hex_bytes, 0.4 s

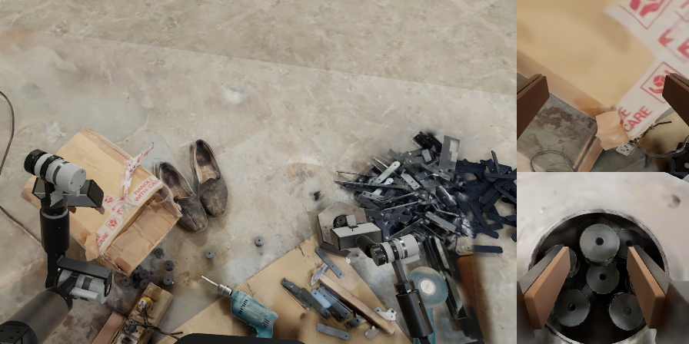R 305 1362 494, -11 80 60, 98 0 18, 37. L -466 1110 443, 2 100 2, 100 -2 -5, 74. Camera 1445, 1 89 45, 100 -1 0

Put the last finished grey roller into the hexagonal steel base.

8326E354F7FD7907F0806800800800800800800000
